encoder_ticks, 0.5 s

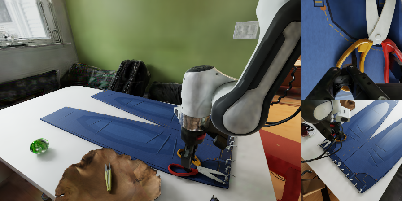R joints 19 30 5 -132 -8 163 9, 455 224 20, -1 0 -100, -37 93 0, 55. Camera 240 560 452, 71 -56 -43, -62 -78 -3
2269,2387,2107,542,1961,3903,2148,55

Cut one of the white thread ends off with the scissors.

2273,2377,2104,518,1958,3919,2154,56
